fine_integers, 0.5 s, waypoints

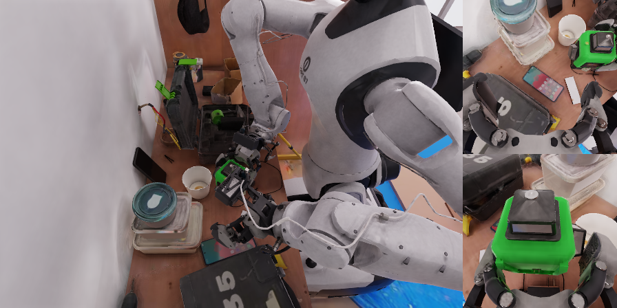R 328 117 132, 60 73 -33, 77 -64 -1, 114. L 337 302 250, 62 -49 -61, -62 -78 0, 120. Camera 357 592 790, -4 -65 -76, -100 6 0
32774,11721,13172,-20076,-9393,-14233,11388,33699,30240,25040,24419,-8489,11986,11992

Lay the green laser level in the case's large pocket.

32820,7199,17737,-22755,-7952,-12720,9585,33699,30253,25034,24414,-8489,11988,12002
